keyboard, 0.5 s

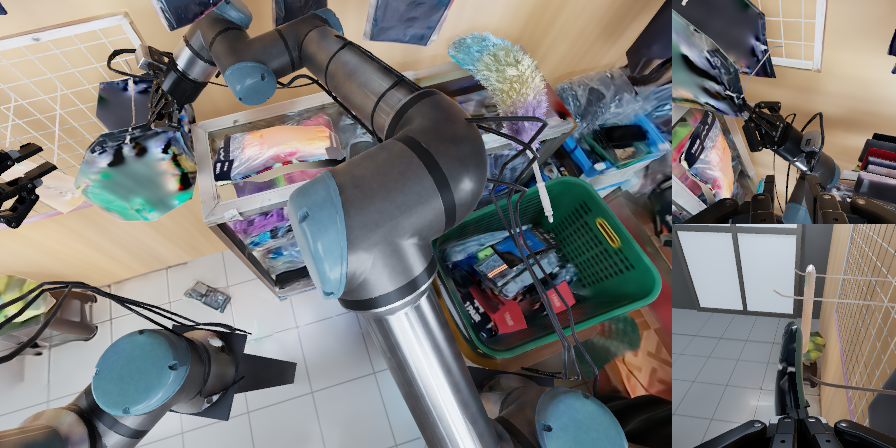R -418 586 477, -72 62 -31, -40 0 92, 3. L -463 424 293, 49 30 82, 0 -94 35, 29. Camera 757, -4 92 39, 100 4 0

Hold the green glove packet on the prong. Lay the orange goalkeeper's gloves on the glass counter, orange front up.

R> a1 r1 w1 x3
